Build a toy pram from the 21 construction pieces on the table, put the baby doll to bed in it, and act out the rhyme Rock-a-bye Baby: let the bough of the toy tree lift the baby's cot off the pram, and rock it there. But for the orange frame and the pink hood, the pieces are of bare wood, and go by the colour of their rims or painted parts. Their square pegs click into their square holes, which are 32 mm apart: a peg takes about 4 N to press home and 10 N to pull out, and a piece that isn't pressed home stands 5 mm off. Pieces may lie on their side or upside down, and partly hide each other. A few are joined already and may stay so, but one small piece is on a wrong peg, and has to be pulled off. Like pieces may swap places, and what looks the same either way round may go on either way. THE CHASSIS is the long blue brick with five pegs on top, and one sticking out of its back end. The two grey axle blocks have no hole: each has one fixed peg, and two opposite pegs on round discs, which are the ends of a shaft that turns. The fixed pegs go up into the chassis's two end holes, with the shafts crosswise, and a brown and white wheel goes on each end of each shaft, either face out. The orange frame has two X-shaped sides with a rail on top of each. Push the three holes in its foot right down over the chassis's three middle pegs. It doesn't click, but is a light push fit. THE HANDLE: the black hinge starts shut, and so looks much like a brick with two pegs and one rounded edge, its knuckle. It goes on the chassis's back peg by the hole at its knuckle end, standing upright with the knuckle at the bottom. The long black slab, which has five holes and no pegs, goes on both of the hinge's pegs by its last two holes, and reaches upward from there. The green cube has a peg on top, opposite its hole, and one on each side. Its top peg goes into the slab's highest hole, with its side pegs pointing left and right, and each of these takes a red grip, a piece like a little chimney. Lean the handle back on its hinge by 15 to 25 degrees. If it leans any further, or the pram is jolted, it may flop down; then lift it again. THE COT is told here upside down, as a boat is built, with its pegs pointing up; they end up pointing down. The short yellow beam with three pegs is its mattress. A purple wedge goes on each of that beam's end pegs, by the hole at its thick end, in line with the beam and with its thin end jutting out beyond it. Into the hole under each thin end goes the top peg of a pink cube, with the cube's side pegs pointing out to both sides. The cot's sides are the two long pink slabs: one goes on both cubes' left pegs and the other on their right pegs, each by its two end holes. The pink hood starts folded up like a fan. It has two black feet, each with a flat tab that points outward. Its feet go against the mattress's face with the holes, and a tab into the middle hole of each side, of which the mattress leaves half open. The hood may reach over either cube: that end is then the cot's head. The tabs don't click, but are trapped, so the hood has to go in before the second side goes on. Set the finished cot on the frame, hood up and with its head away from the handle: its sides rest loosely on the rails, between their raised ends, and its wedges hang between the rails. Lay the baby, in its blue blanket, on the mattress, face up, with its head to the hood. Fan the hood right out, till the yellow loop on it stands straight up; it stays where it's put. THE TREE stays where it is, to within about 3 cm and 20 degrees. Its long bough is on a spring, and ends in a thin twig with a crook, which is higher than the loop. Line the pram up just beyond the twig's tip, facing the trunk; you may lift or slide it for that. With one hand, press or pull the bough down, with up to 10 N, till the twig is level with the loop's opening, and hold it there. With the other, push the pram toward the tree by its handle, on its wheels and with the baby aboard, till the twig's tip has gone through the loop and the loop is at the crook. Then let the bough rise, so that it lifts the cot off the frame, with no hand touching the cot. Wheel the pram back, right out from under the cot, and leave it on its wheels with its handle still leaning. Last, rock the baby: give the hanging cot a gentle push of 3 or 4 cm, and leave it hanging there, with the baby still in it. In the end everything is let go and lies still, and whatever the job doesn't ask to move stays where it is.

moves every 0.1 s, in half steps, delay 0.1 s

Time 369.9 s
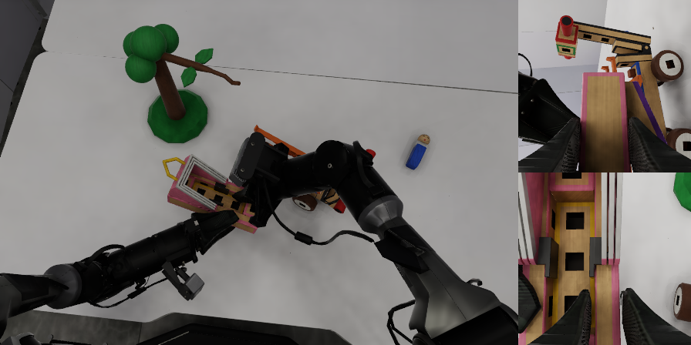C570 R493673305436576509530515594017 L491675293587521544480598492031

R500500498500500500492
R500500498500500500492
R500500498500500500492
hold
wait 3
L500498502500498500520
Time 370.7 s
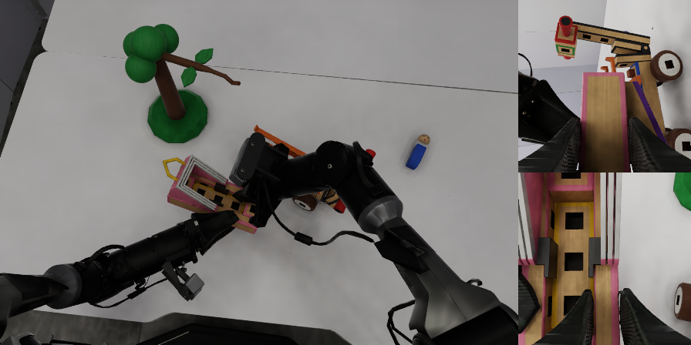C570 R493674305436576509530515594015 L491675293587521544480598492031

L500498502500500500520
L500500500500500500513
R501492506
R501490508
R501492506
R499492506
R512472524508504501490 L491498479
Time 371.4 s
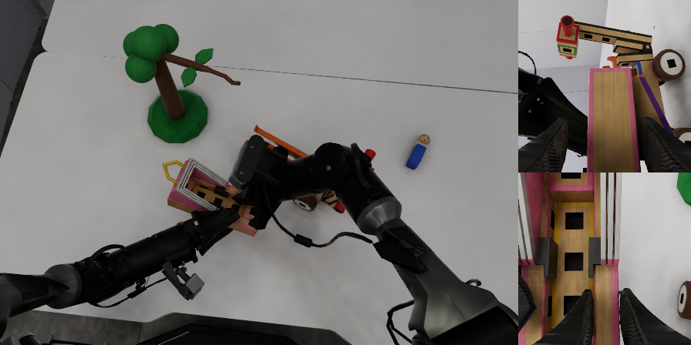C570 R493674304436577508530515594015 L491674293587521544480598493049

R525452545514508500490 L483494458
R542434558518512497490 L474492450496496501500
R555424566519516495490 L468496452494494503500
R581436562514522488490 L456490505482476501500
R602454555509526480490 L448486553471462499500
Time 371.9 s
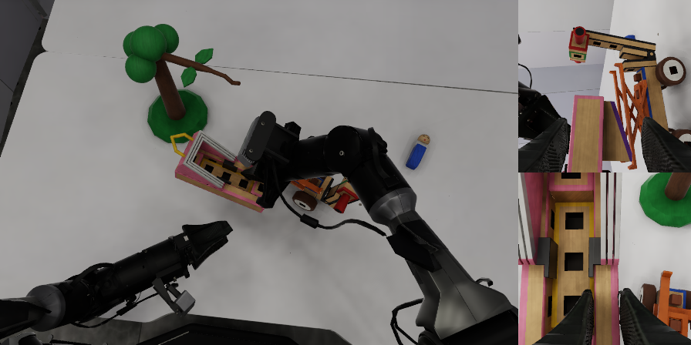C570 R498665314439576519536505593015 L488671287587519546482598492049

R613492537498528476490 L433476590458448492500
R617520522490528475490 L424464609453438487500
R591538510489520482490 L414456605452436481500
R565546502492512489490 L404456594452434477500
R536532498495506495490 L397458575451436473500
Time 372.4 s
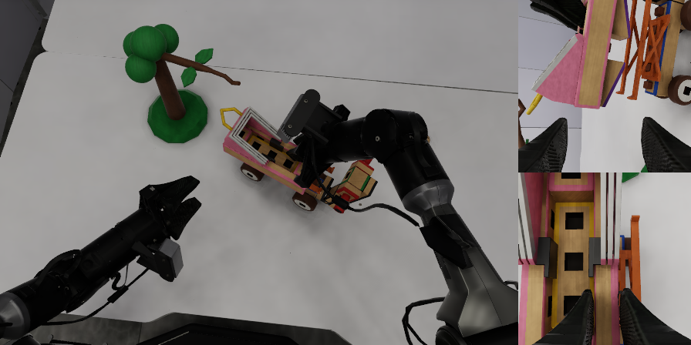C570 R518666321454585526551501586015 L475662304568527568498593464049

R518516499 L394460559451436469500
R509502505 L391466540452436467500
R507500505 L391472526452438465500
R507500505 L394482507452438465500
R507500505 L397490492454440463500
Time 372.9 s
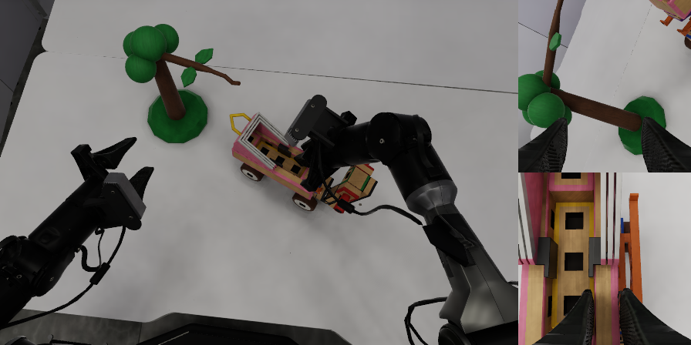C570 R520669320455586525552503585015 L453653315540539583537575446049

R507500503 L401500477454440463500
R504500501 L404504467454440463500
L410510456454440465500
L416512447454440465500
L427516437456440463500
